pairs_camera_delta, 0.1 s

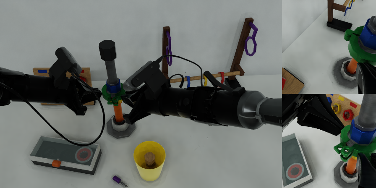R -31 7 582, -68 -8 73, 63 -58 52, 10. L -115 1 602, 71 8 70, 53 59 -61, 0. Camera 579, -4 -70 -71

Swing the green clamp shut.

R: position x=+0 y=+0 z=+0 rotation rx=+0.0 ry=-0.1 rz=+0.0 grip=-10 | L: position x=+11 y=+3 z=-7 rotation rx=+0.2 ry=+0.2 rz=+0.4
